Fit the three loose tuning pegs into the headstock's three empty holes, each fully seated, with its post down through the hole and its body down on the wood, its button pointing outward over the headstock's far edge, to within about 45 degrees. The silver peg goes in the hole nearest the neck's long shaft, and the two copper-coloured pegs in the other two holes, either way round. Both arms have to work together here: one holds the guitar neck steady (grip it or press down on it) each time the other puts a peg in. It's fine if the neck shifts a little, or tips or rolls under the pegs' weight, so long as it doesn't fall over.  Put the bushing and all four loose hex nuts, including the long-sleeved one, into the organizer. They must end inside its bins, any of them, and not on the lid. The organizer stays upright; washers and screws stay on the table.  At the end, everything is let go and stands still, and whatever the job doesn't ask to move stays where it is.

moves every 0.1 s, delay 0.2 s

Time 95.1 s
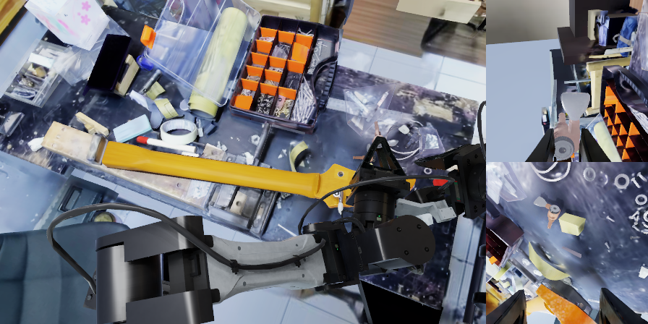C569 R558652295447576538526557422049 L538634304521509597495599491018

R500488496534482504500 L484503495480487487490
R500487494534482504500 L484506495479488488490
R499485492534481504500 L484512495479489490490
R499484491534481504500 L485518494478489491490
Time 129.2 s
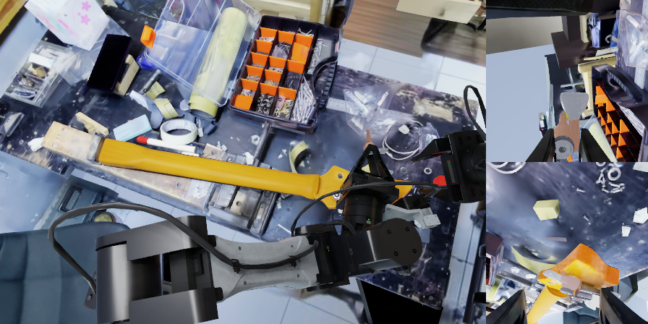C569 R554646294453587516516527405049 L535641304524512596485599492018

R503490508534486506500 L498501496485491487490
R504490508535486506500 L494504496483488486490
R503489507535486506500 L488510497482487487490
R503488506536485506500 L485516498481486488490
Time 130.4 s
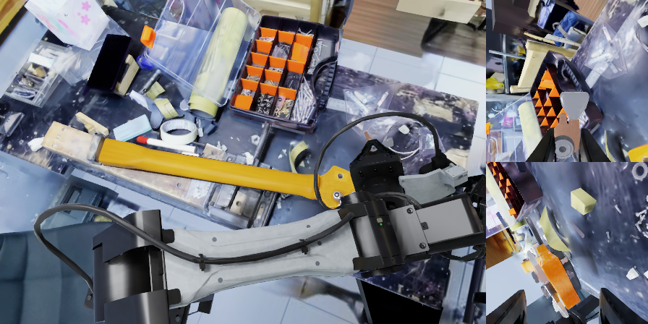C569 R560654287427550547527584452049 L535634302512546588534581453018

R502495497536485504500 L490528494479488492490
R501493497537485504500 L491527494479488492490
R495492501530488502500 L492527494479488492490
R489492503523492501500 L493524493479488491490
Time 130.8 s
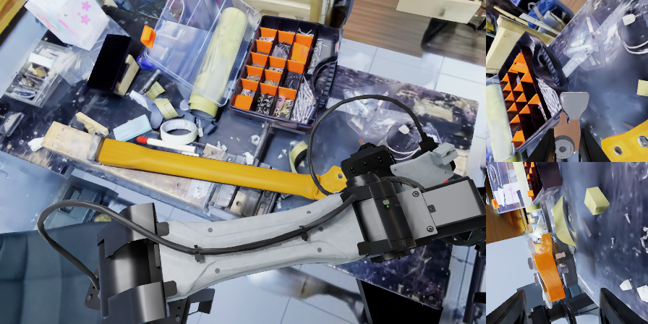C569 R561657285419534548525594476049 L534635301510561579550565443018

R483491508518495500500 L494523493479488491490
R480492514514496500500 L494522492479488491490
R480491518512497500500 L495519492479488490490
R483491521510500500500 L495517492479488489490
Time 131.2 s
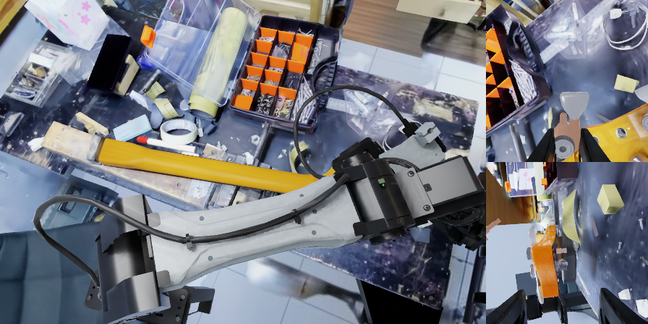C569 R558659285415525547524597491049 L533637301511574567564546438018

R485492521509502499500 L495515492479488489490
R486492521509502498500 L495511492480488488490
R492491518509502498500 L496507492485491491490
R497490513508503498500 L495505491485491491490
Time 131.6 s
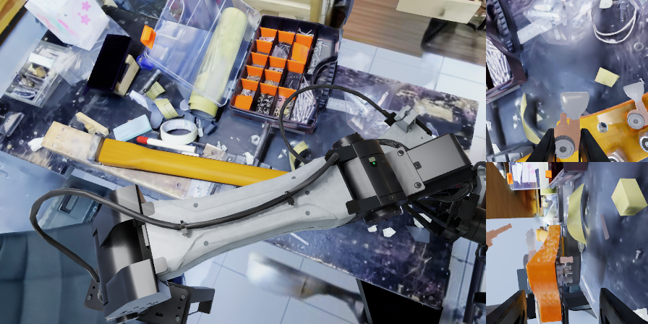C569 R551660288413523545522597494049 L532640300514584553575526439018

R501490510508503499500 L495507491484490491490
R501491507507502499500 L493510492481489490490
R500493505506501499500 L492512492480488489490
R500494503506500498500 L493513491479489489490
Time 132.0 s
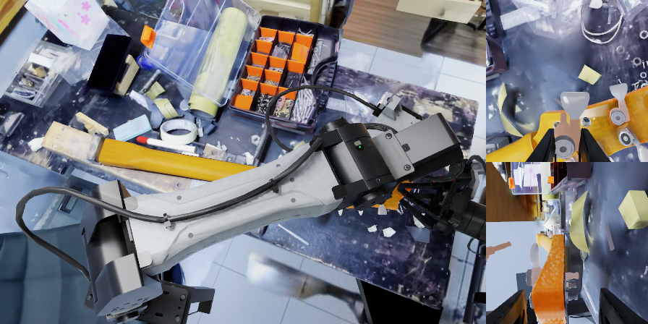C569 R550659291414522547523597495049 L532638299521588543583507444018

R500495502505500499500 L497512490479489488490
R500496502504500499500 L501514491483491489490
R500497501503500499500 L502516491486493492490
R500498501 L502515492490495495490
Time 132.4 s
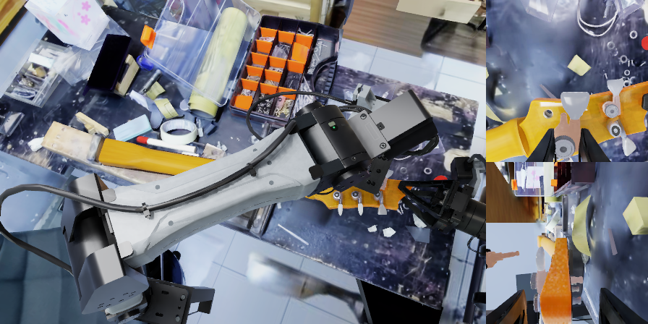C569 R550658292415521548523597498049 L530639299528591529588487455018

L503515493494497498490
L503515495496499499490
L502517495
L502518495
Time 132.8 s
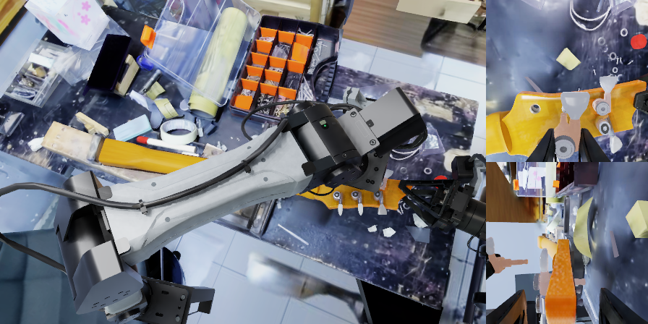C569 R550658292415521548523597500049 L531640298533592523589478460018

L501517495
L499515496
L498514497498499503490
L497514497498499503490
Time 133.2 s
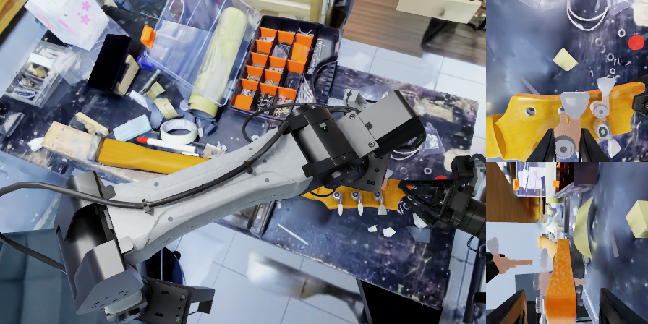C569 R550658292415521548523597500049 L532642298535591523589476460018

L497514497498499503490
L497514497498500503490
L498513497498500503490
L499510498
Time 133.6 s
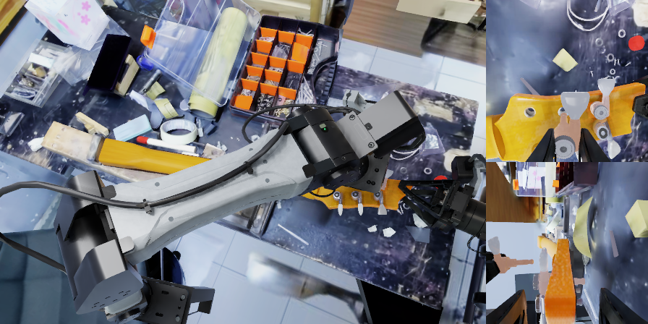C569 R550658292415521548524597500049 L532642297534591523589476461018

L500508498
L500507498
L500507499
L500506499
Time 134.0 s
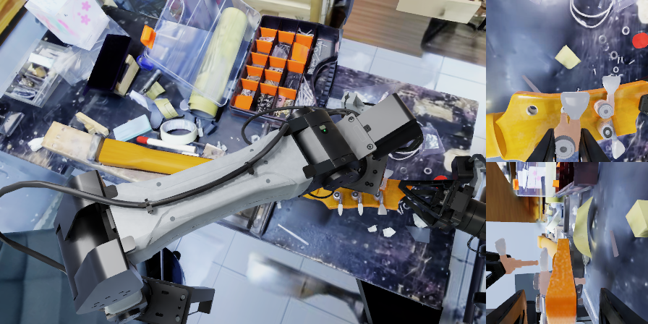C569 R550658292415521548524597500049 L531643297534592522589476461018

L500504499
hold
hold
R500499501501500500460
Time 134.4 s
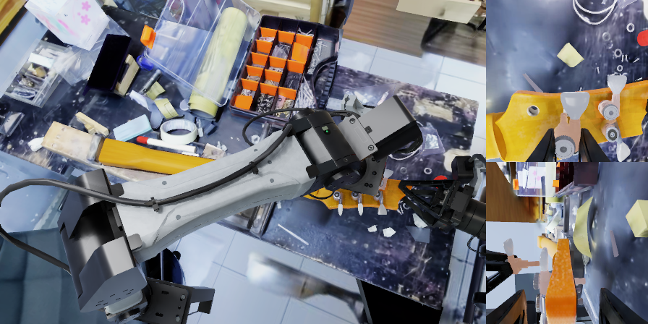C569 R550658292415521548524597500049 L531645297532592521589477462018

R500499500501500500460
R500499500501500500478
R500499500501500500493
R500499500501500500493
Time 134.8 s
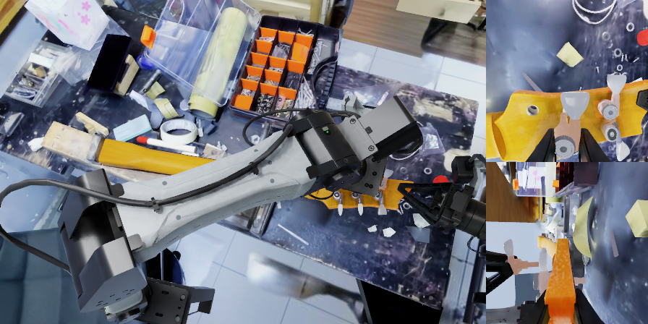C569 R550658292415521548524597500015 L531645297532592521589477461018

R500500500501500500493
hold
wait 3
L502502498503500501490
L504505496505500502490
